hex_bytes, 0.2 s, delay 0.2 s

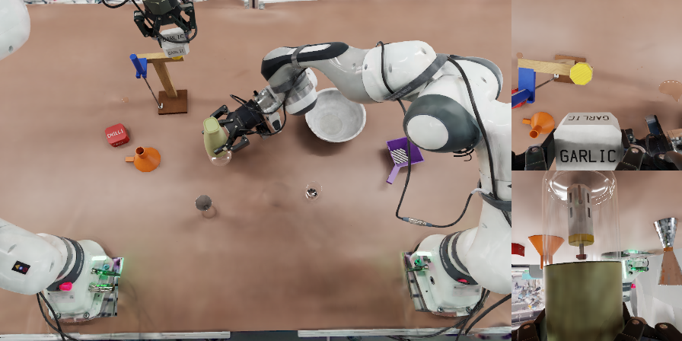R -140 919 412, -83 22 -50, 52 0 -86, 68. L -212 707 601, 3 100 -6, 98 -2 19, 62. Camera 1055, -1 94 33, 100 1 0

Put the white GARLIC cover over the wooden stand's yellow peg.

800800800800800800ABD8817D187380081982EBF2
